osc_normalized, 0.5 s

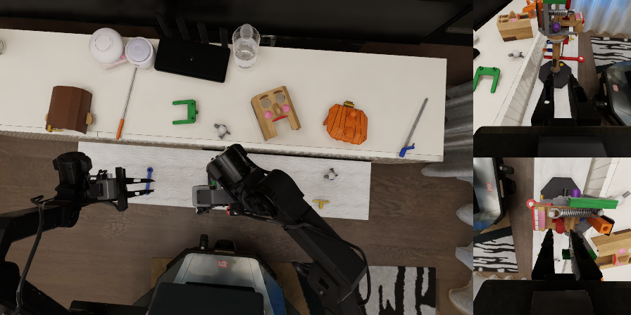R 343 -22 179, -3 26 -97, 99 12 0, 19. L 332 179 130, 16 -95 -27, -99 -17 1, 19. Camera 384 -34 870, 5 1 -100, 8 -100 -1

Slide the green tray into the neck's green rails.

[0.005, -0.015, 0.048, 0.001, -0.004, -0.001, 0.61, 0.000, 0.000, 0.000, 0.000, 0.000, 0.000, 0.62]
